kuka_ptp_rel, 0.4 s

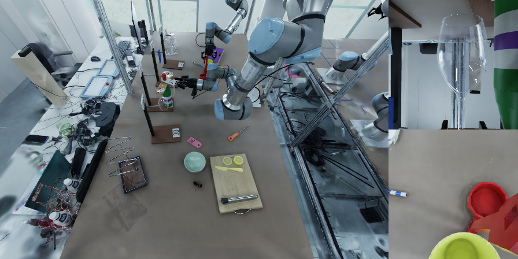R joints 33 -97 117 -55 120 -26, 303 -345 103, -4 27 -96, 99 14 0, 76. L joints -17 -141 -81 26 24 331, 570 61 193, 98 -17 0, 17 98 0, 39. Camera 403 1107 996, 1 -59 -80, -100 -4 2

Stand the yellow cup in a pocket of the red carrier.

R: PTP_REL {A1 -0.90, A2 0.58, A3 -2.37, A4 2.08, A5 -0.72, A6 0.47}
R: GRIP(87.6)
L: GRIP(39.9)
